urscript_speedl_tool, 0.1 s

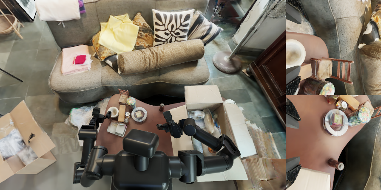R 158 1209 361, -21 86 47, 92 1 39, 60. L -343 1276 504, 13 59 79, 98 3 -19, 82. Camera 1491, 0 89 45, 100 0 0

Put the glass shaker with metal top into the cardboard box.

speedl(in_tool([0.012, -0.058, 0.037, 0.09, -0.03, -0.02]), a=5) # right
rq_move(71) # right
speedl(in_tool([0.000, 0.000, 0.000, 0.00, 0.00, 0.00]), a=5) # left
rq_move(0) # left
